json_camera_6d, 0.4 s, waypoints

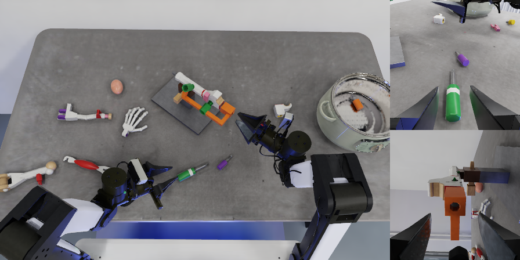R 135 -32 886, -79 -57 24, -1 40 92, 49. L -70 130 873, 84 -27 47, 48 77 -42, 33. Camera 928, 2 -43 -90
{"right": {"position": [0.135, -0.032, 0.886], "rotation": [0.617, -0.718, 0.322, -0.009, 0.403, 0.915], "gripper": 0.049}, "left": {"position": [-0.070, 0.130, 0.873], "rotation": [0.249, -0.582, -0.774, 0.480, 0.768, -0.423], "gripper": 0.033}}

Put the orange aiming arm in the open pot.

{"right": {"position": [0.110, -0.052, 0.896], "rotation": [0.626, -0.713, 0.316, -0.009, 0.399, 0.917], "gripper": 0.049}, "left": {"position": [-0.070, 0.130, 0.874], "rotation": [0.250, -0.582, -0.774, 0.481, 0.768, -0.423], "gripper": 0.033}}
